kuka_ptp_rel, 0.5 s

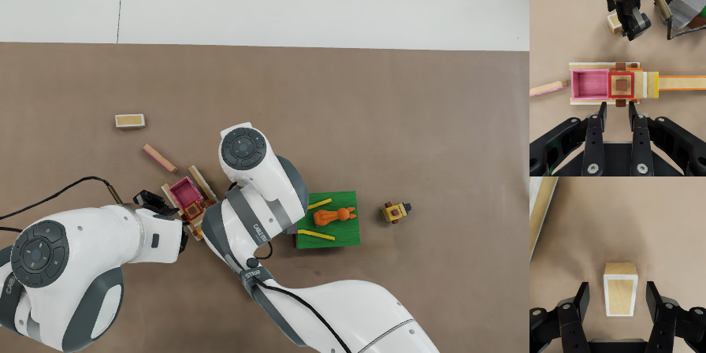R joints 45 37 -12 -86 7 122 -31, 567 15 26, -1 -1 -100, 90 -43 0, 61. L joints -28 -11 -1 -136 -11 137 37, 469 165 151, 13 -21 -97, -82 -58 1, 33. Camera 452 1 864, 15 -2 -99, 0 -100 2

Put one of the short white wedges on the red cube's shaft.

R: PTP_REL {A1 0.02, A2 0.14, A3 -0.04, A4 0.15, A5 0.04, A6 -0.04, A7 -0.02}
R: GRIP(61.0)
L: PTP_REL {A1 0.08, A2 0.08, A3 -0.17, A4 0.10, A5 -0.02, A6 0.01, A7 -0.07}
L: GRIP(32.7)
